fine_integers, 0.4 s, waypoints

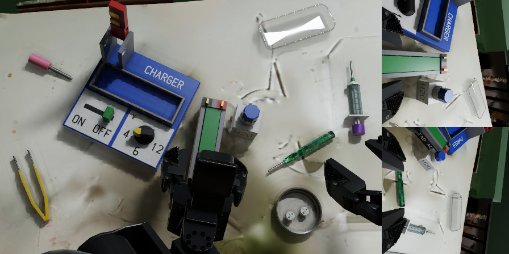R 339 -291 118, 70 33 -64, 42 -91 0, 59. L 354 -86 37, 75 -15 -65, -19 -98 1, 53. Camera 139 7 857, 31 -8 -95, -2 -100 8
33925,-29072,11829,-26246,-5840,-12329,5912,35415,-8629,3715,27620,-2600,12814,5325

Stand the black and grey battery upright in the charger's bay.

33937,-29055,11843,-26230,-5849,-12348,5996,35634,-8257,7255,27602,-3440,12674,5432
